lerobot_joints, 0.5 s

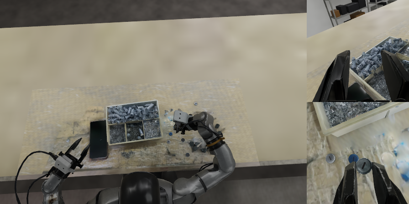R joints -61 -76 39 -2 41 44 77, 276 -150 67, 4 58 -82, 95 -28 -15, 16. L joints 33 64 91 -33 -84 48 -43, 202 222 226, 83 -56 -8, -56 -81 -19, 32. Camera 76 -38 951, 35 -1 -94, -7 -100 -1
{"right_j1.pos": -61.2, "right_j2.pos": -76.4, "right_j3.pos": 39.1, "right_j4.pos": -2.1, "right_j5.pos": 41.4, "right_j6.pos": 44.4, "right_j7.pos": 77.2, "right_grip.pos": 20, "left_j1.pos": 33.5, "left_j2.pos": 64.5, "left_j3.pos": 91.2, "left_j4.pos": -33.0, "left_j5.pos": -83.9, "left_j6.pos": 48.1, "left_j7.pos": -43.0, "left_grip.pos": 39}

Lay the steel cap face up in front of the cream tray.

{"right_j1.pos": -61.4, "right_j2.pos": -80.6, "right_j3.pos": 34.3, "right_j4.pos": -4.5, "right_j5.pos": 62.4, "right_j6.pos": 46.7, "right_j7.pos": 77.8, "right_grip.pos": 3, "left_j1.pos": 23.7, "left_j2.pos": 64.1, "left_j3.pos": 72.7, "left_j4.pos": -40.2, "left_j5.pos": -76.1, "left_j6.pos": 32.0, "left_j7.pos": -41.2, "left_grip.pos": 38}
